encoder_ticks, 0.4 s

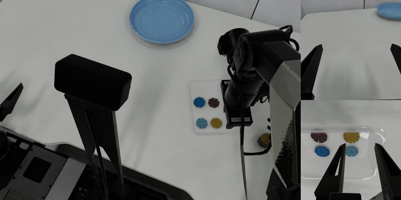R joints 29 110 -84 63 1 95, 257 -186 60, -2 0 -100, -91 -40 2, 41. L joints 0 1 -1 0 -2 3, 123 325 116, 100 -3 -3, -3 -100 -6, 97. Camera -92 -132 690, 45 18 -87, 37 -93 0
2378,3305,1095,2766,2054,3131,41,2046,2059,2033,2054,2025,2082,97

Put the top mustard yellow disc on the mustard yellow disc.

2258,3241,1151,2762,2058,3023,42,2046,2059,2033,2054,2025,2082,97
